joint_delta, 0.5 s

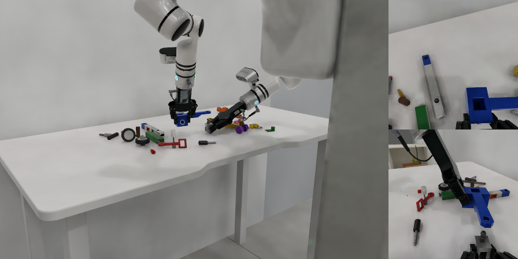R joints 20 121 -85 -37 90 56 245, 369 -40 21, 37 75 -54, 90 -44 1, 22. L joints -35 -108 127 85 -29 -62 -29, 394 71 64, 39 -25 -88, -45 -89 6, 36. Camera -465 763 318, 73 -63 -26, -65 -76 0

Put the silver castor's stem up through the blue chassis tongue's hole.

R500500500500500500500478 L509488510470509530508464
